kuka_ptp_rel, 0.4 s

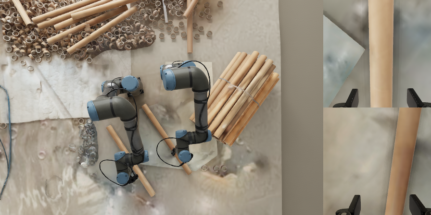R joints -278 -106 -100 -67 87 -34, -539 -3 133, 3 5 -100, -44 90 3, 68. L joints 86 -114 -97 -61 90 -23, -594 392 91, 0 0 -100, -32 95 0, 68. Camera -248 62 1624, 2 -1 -100, -25 -97 1

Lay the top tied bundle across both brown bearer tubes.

R: PTP_REL {A1 20.40, A2 3.06, A3 13.42, A4 -18.05, A5 -5.89, A6 6.00}
R: GRIP(68.3)
L: GRIP(68.3)
